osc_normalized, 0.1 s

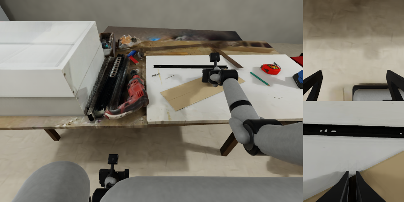R 744 -241 16, 84 2 -55, 3 -100 1, 10. L 335 232 -287, 63 1 -77, 0 -100 -1, 89. Base. Camera 64 60 506, 70 0 -72, 1 -100 0

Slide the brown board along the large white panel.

[-0.001, -0.001, 0.008, 0.000, 0.000, 0.000, 0.79, 0.000, 0.000, 0.000, 0.000, 0.000, 0.000, -0.97, 0.000, 0.000, 0.000]
